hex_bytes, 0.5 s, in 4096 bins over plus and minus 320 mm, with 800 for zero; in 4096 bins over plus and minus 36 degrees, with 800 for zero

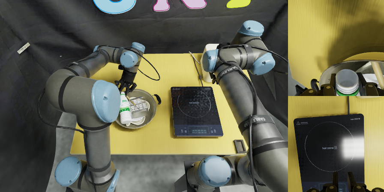R 345 720 526, -9 100 0, 100 9 -5, 17. L -155 902 566, -35 83 -44, 86 47 20, 35. Camera 999, -2 85 53, 100 2 0

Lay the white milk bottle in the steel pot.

800800800800800800CE380D81181A800800800FEF
